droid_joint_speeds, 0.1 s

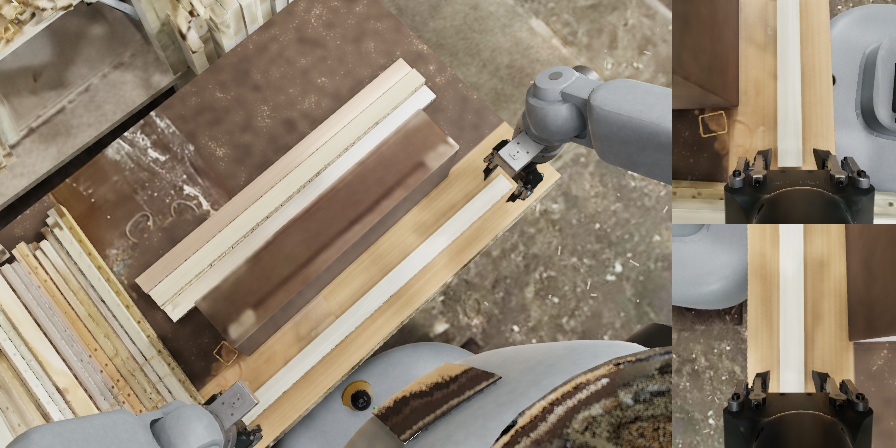R joints -58 39 -18 72 -27 1 -50, 286 -386 26, -2 13 -99, 99 15 0, 50. L joints 9 -52 112 -93 -57 18 -13, 195 178 25, 3 -20 -98, -99 -15 1, 51. Camera 113 60 1246, 22 -14 -97, -54 -84 0

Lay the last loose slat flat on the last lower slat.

[0.01, 0.03, -0.01, -0.06, -0.01, 0.03, 0.03, 0.55, 0.03, -0.03, 0.00, 0.05, 0.00, -0.02, 0.01, 0.55]
